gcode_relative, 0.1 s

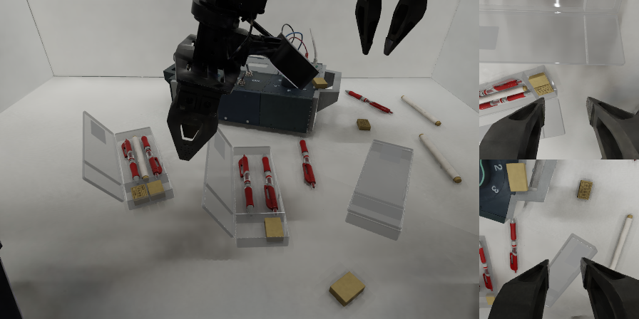R 383 -218 183, -1 0 -100, 3 -100 0, 31. L 191 73 133, 0 28 -96, -100 -3 -1, 40. Camera -104 13 312, 81 0 -59, -1 -100 0

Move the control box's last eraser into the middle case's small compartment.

T1 G91 G1 X6.1 Y4.8 Z-1.4 A0.0 B0.0 C0.0 S31.0
T2 G91 G1 X3.3 Y7.8 Z1.7 A-0.8 B-0.1 C0.3 S39.4
